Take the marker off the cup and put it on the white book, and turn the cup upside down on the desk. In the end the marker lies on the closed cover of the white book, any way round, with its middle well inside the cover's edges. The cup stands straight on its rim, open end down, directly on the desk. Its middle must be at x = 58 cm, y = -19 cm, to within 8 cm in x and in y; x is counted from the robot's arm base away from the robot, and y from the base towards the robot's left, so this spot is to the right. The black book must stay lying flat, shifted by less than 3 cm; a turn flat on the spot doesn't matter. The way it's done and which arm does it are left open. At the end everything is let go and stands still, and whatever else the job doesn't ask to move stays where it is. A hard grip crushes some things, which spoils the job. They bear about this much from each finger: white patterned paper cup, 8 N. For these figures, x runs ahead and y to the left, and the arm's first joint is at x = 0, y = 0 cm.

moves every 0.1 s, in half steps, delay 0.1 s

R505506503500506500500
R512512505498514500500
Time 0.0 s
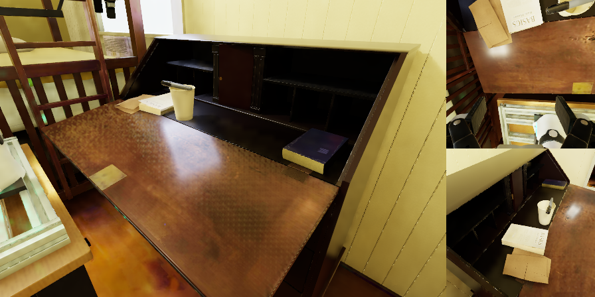C528 R418497437488598513566517427089e351420335

R526526512496530499492
R542538518494546500492
R558554525491562498486
R567564528489572499492
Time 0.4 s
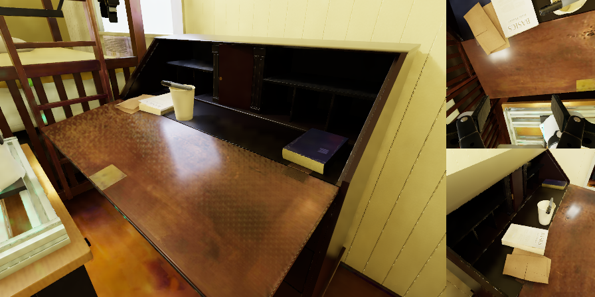C528 R421500439490599513555517418080e352419338

R572572531487578497486
R576574532485582498491
R576572532485582498485
R579566536485582498492
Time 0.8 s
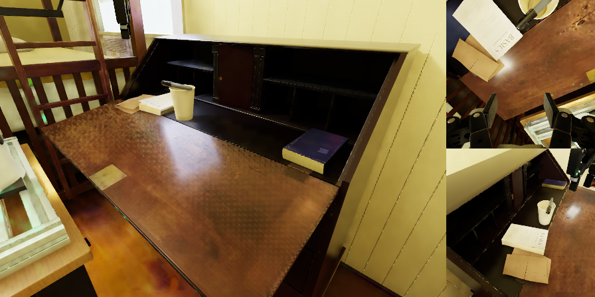C528 R430510443494599510519511403062e357417348

R580564538487582499488
R580566538487580499494
R578572538489574499490
R576580539489570499495
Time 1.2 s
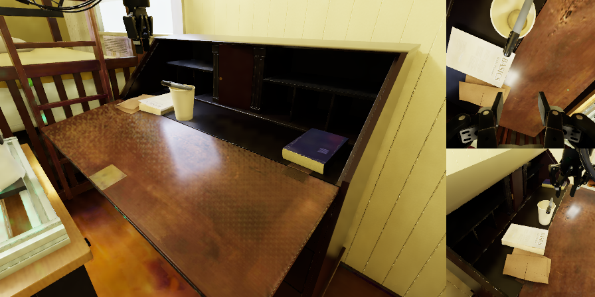C528 R440520447498600506479505402049e366416359

R567580535491558498500
R560576532492548500500
R548560527494536500500
R538544521496526499500
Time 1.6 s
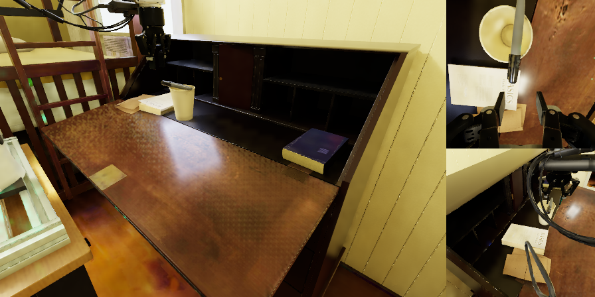C528 R449532451499600501452501412045e377417367

R527522516498516499500
R517508510500510498500
R512498507500506498500
R509496504
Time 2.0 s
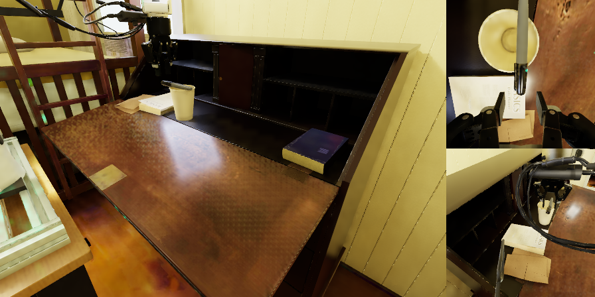C528 R452537453499600500446499416045e382418371

R509496502
R508498500
R506498500
R504500499
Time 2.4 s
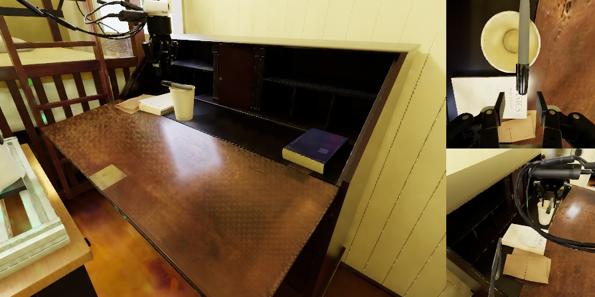C528 R453536453500600500445500417045e383418371

hold
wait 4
R500506498
R497512495
R496524493
